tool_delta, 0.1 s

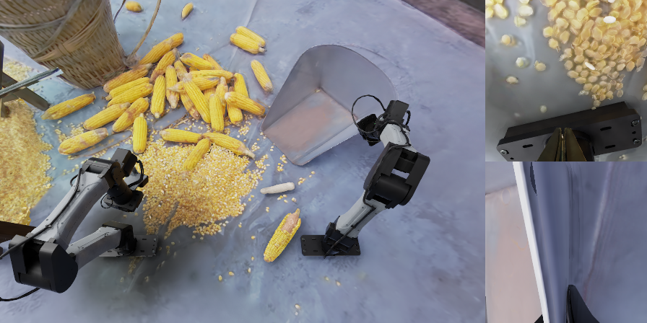R 479 851 595, -2 79 61, 52 53 -67, 3. L -360 861 272, -2 99 -10, 96 -1 -28, 3. Camera 972, 1 89 46, 100 -1 0

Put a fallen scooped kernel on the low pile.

R502501499500501500497 L503500495500502499497
